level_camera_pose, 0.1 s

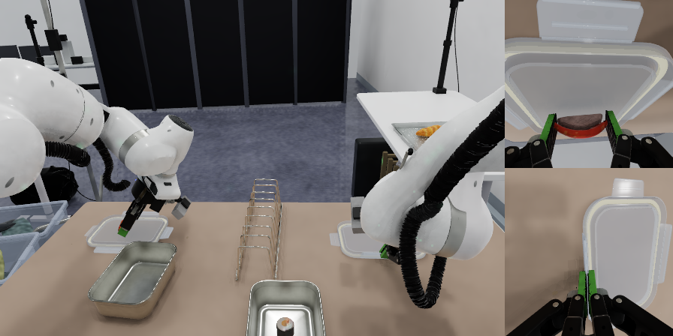R 279 531 649, -9 90 43, 10 -42 90, 4. L -374 534 815, -58 82 2, -5 -1 -100, 62. Camera 557, -2 42 91, 100 5 0
R570633412491590543510458590004 L406633454442582502495499400062

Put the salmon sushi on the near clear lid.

R569633409491590542510458590018 L406631454442582502495499400080
